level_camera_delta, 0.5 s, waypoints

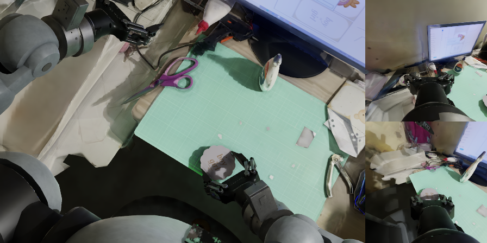R 78 982 156, -36 71 61, 86 0 51, 76. L -73 824 452, 60 57 56, 67 2 -74, 102. Camera 1016, 0 97 25, 100 0 0

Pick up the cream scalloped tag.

R555508429500504501489
